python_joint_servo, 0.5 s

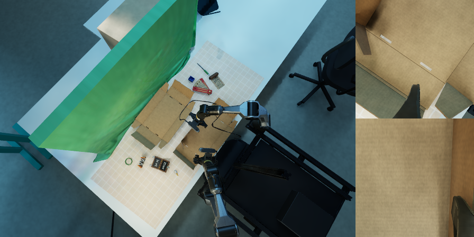R joints 35 123 -94 13 60 -61, 348 -7 48, -3 22 -97, 100 -2 -3, 2. L joints -44 65 -41 1 52 16, 180 148 128, 24 -21 -95, -83 -55 -9, 73. Camera 319 238 1218, 13 -16 -98, -78 -63 0
right.servo_j([0.602, 2.150, -1.649, 0.227, 1.050, -1.061])
right.gripper.move(0.002)
left.servo_j([-0.768, 1.128, -0.709, 0.021, 0.899, 0.286])
left.gripper.move(0.073)

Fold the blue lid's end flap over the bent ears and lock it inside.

right.servo_j([0.612, 2.157, -1.634, 0.233, 1.070, -1.076])
right.gripper.move(0.000)
left.servo_j([-0.192, 1.033, -0.668, -0.262, 1.004, 0.955])
left.gripper.move(0.037)
